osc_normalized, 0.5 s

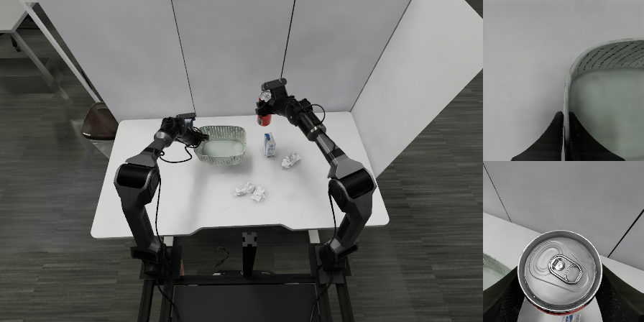R 488 -90 317, 74 34 -57, 42 -91 1, 57. L 443 192 133, 34 -18 -93, -9 -98 15, 3. Camera -178 8 1007, 52 0 -86, -2 -100 -1

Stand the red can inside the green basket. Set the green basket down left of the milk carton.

[-0.090, 0.457, 0.000, 0.007, 0.005, 0.205, 0.68, 0.250, -0.089, -0.014, -0.003, 0.004, -0.206, 1.00]
